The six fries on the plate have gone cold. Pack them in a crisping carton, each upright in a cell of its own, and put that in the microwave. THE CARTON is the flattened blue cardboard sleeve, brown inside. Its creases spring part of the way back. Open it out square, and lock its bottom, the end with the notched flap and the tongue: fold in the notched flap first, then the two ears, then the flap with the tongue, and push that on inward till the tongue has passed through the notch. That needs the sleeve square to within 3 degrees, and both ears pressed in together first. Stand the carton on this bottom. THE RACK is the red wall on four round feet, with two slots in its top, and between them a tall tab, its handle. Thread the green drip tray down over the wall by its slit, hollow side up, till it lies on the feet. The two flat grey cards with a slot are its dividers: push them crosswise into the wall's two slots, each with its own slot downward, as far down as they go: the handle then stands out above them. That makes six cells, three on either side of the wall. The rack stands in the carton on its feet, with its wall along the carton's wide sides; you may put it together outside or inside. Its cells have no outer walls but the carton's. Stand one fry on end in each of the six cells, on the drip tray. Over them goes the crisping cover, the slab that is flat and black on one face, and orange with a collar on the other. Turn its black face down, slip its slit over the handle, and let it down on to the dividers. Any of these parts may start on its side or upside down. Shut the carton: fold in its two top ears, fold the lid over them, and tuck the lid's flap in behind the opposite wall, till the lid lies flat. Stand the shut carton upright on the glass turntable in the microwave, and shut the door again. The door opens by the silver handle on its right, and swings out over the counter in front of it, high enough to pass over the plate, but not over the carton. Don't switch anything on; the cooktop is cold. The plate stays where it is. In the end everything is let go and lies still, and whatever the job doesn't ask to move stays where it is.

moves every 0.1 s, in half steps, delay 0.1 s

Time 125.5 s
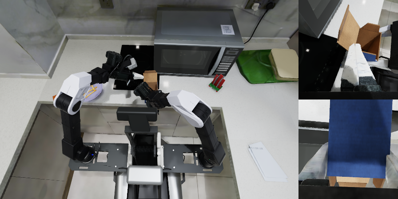C560 R499698378497566575400499496081 L487675384584550520524499403000

L474490499
L478492499
L479490496
L477490497
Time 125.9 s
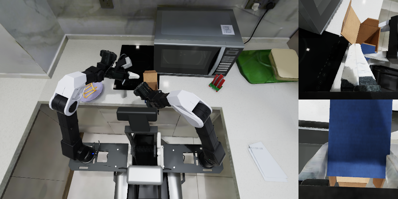C560 R499698378497566575400499496081 L482673383584550520524499403000

L480490498
L483492499
L483494499
L483492499
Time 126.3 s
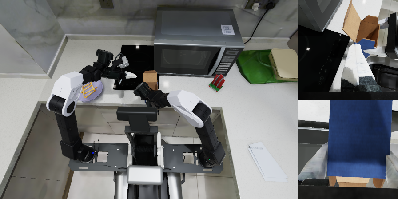C560 R499698378497566575400499496081 L478671383584550520524499403000

L486492499
L491494501
L497496499
L497496499
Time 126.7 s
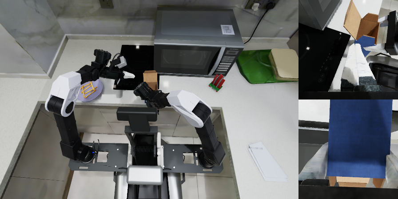C560 R499698378497566575400499496081 L476671383584551520524499403000

L498496501
hold
hold
hold
